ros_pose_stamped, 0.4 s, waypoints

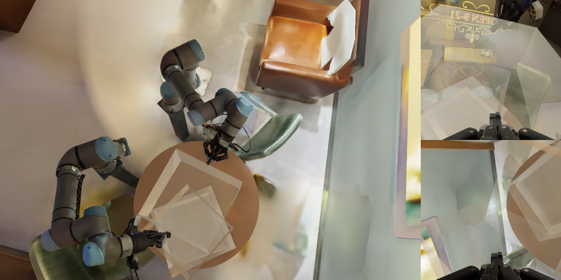R 674 -250 613, 38 64 -67, -73 -24 -64, 1. L 579 80 607, 10 -79 -61, -94 -28 22, 0. Camera 775 -105 1799, -21 21 -95, 71 70 0
right_pose: {position: {x: 0.6737, y: -0.2502, z: 0.6133}, orientation: {x: -0.789, y: 0.462, z: -0.004, w: 0.406}}
right_gripper: {position: 0.0006}
left_pose: {position: {x: 0.5792, y: 0.0805, z: 0.6070}, orientation: {x: 0.746, y: -0.496, z: 0.289, w: 0.337}}
left_gripper: {position: 0.0000}

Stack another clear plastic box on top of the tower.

right_pose: {position: {x: 0.7395, y: -0.3565, z: 0.5745}, orientation: {x: -0.791, y: 0.476, z: -0.031, w: 0.382}}
right_gripper: {position: 0.0003}
left_pose: {position: {x: 0.6380, y: -0.0370, z: 0.5751}, orientation: {x: 0.751, y: -0.470, z: 0.310, w: 0.345}}
